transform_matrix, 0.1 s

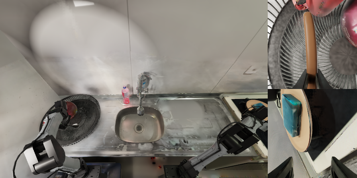R 323 -879 260, 42 -72 -55, -28 48 -83, 48. L 267 503 253, 5 46 -89, 100 -5 3, 11. Camera -59 -40 1013, 66 3 -75, 0 -100 -3
right matrix: -0.862 -0.281 0.422 0.323 -0.507 0.477 -0.718 -0.879 0.001 -0.833 -0.553 0.260; gripper: 0.048
left matrix: 0.028 0.999 0.045 0.267 0.885 -0.046 0.462 0.503 0.464 0.027 -0.886 0.253; gripper: 0.011

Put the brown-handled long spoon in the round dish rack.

right matrix: -0.876 -0.257 0.409 0.318 -0.483 0.464 -0.743 -0.891 0.002 -0.848 -0.530 0.260; gripper: 0.049
left matrix: 0.010 1.000 -0.012 0.256 0.906 -0.004 0.424 0.505 0.424 -0.015 -0.905 0.215; gripper: 0.000
